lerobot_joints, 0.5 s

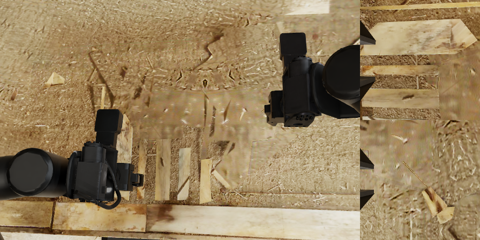R joints -44 -65 71 -98 -125 49 -52, 326 -314 81, 0 0 -100, 0 -100 0, 29. L joints -32 37 -85 -118 120 9 84, 187 37 63, 0 -1 -100, -1 -100 1, 46. Camera 137 -194 853, 23 14 -96, 3 -99 -13
{"right_j1.pos": -44.2, "right_j2.pos": -65.0, "right_j3.pos": 70.9, "right_j4.pos": -98.0, "right_j5.pos": -125.1, "right_j6.pos": 48.9, "right_j7.pos": -52.2, "right_grip.pos": 27, "left_j1.pos": -32.2, "left_j2.pos": 37.2, "left_j3.pos": -85.2, "left_j4.pos": -117.6, "left_j5.pos": 119.7, "left_j6.pos": 8.9, "left_j7.pos": 83.9, "left_grip.pos": 43}

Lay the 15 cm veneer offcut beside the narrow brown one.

{"right_j1.pos": -44.2, "right_j2.pos": -65.0, "right_j3.pos": 70.9, "right_j4.pos": -98.0, "right_j5.pos": -125.1, "right_j6.pos": 48.9, "right_j7.pos": -52.2, "right_grip.pos": 28, "left_j1.pos": -38.6, "left_j2.pos": 63.2, "left_j3.pos": -82.4, "left_j4.pos": -124.7, "left_j5.pos": 125.5, "left_j6.pos": 20.9, "left_j7.pos": 69.9, "left_grip.pos": 44}
